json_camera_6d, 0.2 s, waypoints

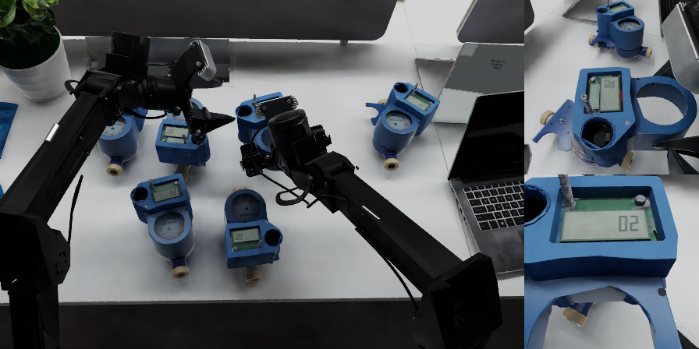R 29 -59 865, -21 -27 94, 95 -26 14, 87. L -74 -136 812, 84 1 53, 31 81 -50, 87. Camera 871, 4 -50 -87
{"right": {"position": [0.029, -0.059, 0.865], "rotation": [-0.210, -0.926, -0.315, 0.954, -0.264, 0.140], "gripper": 0.087}, "left": {"position": [-0.074, -0.136, 0.812], "rotation": [0.437, -0.584, -0.684, 0.308, 0.811, -0.497], "gripper": 0.087}}

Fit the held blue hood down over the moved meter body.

{"right": {"position": [0.028, -0.059, 0.865], "rotation": [-0.211, -0.926, -0.315, 0.954, -0.265, 0.140], "gripper": 0.066}, "left": {"position": [-0.100, -0.132, 0.791], "rotation": [0.432, -0.588, -0.683, 0.302, 0.809, -0.505], "gripper": 0.088}}
